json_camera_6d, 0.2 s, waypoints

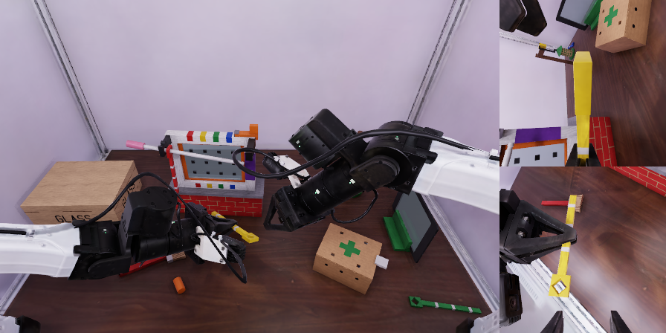R 51 100 528, -55 51 66, 73 -9 68, 39. L -40 121 589, 78 -5 63, -10 97 21, 6. Camera 663, -1 -77 -64
{"right": {"position": [0.051, 0.100, 0.528], "rotation": [-0.408, -0.855, 0.319, 0.726, -0.093, 0.681], "gripper": 0.039}, "left": {"position": [-0.040, 0.121, 0.589], "rotation": [0.619, 0.226, -0.752, -0.105, 0.973, 0.206], "gripper": 0.006}}

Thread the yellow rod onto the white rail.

{"right": {"position": [0.059, 0.062, 0.533], "rotation": [-0.416, -0.905, 0.089, 0.601, -0.200, 0.774], "gripper": 0.040}, "left": {"position": [-0.054, 0.109, 0.583], "rotation": [0.550, 0.029, -0.835, 0.107, 0.989, 0.105], "gripper": 0.000}}
